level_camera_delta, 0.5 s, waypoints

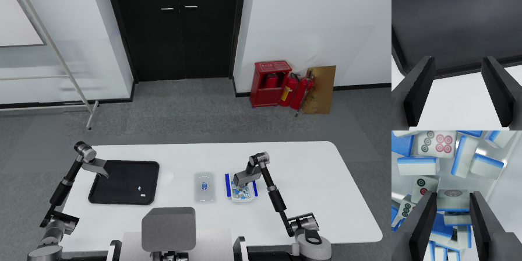R 271 1227 549, 0 100 -1, 94 0 33, 22. L -540 1064 541, 0 100 1, 97 0 -24, 32. Camera 1258, -2 78 63, 100 2 0

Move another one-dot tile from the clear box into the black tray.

R480410500501500500494 L497500500500500499499
